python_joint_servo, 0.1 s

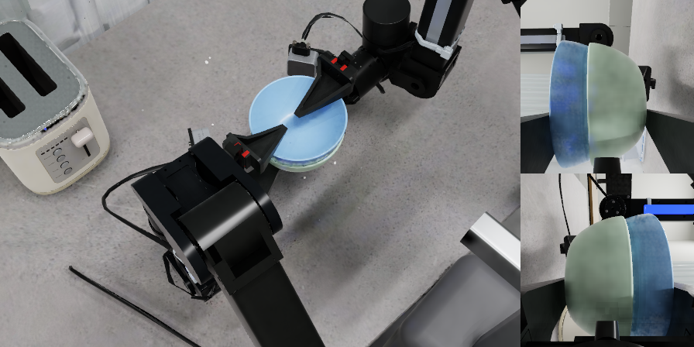R joints 11 133 43 83 -79 82, 320 -21 155, 2 100 -1, 3 1 100, 72. L joints -9 133 44 83 81 -83, 321 25 153, -1 -100 -1, -2 1 -100, 72. Camera 41 347 943, 31 -31 -90, -71 -70 0
right.servo_j([0.188, 2.319, 0.747, 1.452, -1.371, 1.439])
right.gripper.move(0.072)
left.servo_j([-0.165, 2.316, 0.772, 1.444, 1.415, -1.442])
left.gripper.move(0.072)

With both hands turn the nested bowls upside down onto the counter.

right.servo_j([0.188, 2.320, 0.745, 1.453, -1.372, 1.417])
right.gripper.move(0.062)
left.servo_j([-0.163, 2.313, 0.770, 1.446, 1.428, -1.428])
left.gripper.move(0.062)
